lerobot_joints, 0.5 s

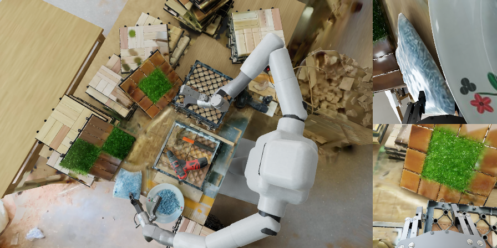R joints 103 57 -129 -122 117 -7 -55, 498 -214 206, 79 -2 -62, -2 -100 1, 46. L joints -58 41 104 -29 16 -38 16, 608 362 12, 68 -47 -56, -46 32 -83, 40. Camera 364 106 1470, 5 -16 -99, -96 -29 0
{"right_j1.pos": 102.9, "right_j2.pos": 57.4, "right_j3.pos": -128.5, "right_j4.pos": -121.6, "right_j5.pos": 116.6, "right_j6.pos": -6.9, "right_j7.pos": -55.2, "right_grip.pos": 64, "left_j1.pos": -58.0, "left_j2.pos": 41.2, "left_j3.pos": 103.6, "left_j4.pos": -29.4, "left_j5.pos": 15.5, "left_j6.pos": -37.6, "left_j7.pos": 15.8, "left_grip.pos": 55}

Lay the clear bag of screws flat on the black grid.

{"right_j1.pos": 103.3, "right_j2.pos": 70.7, "right_j3.pos": -126.5, "right_j4.pos": -119.5, "right_j5.pos": 110.6, "right_j6.pos": 2.4, "right_j7.pos": -45.6, "right_grip.pos": 66, "left_j1.pos": -58.0, "left_j2.pos": 41.0, "left_j3.pos": 103.7, "left_j4.pos": -29.5, "left_j5.pos": 15.5, "left_j6.pos": -37.7, "left_j7.pos": 15.5, "left_grip.pos": 0}
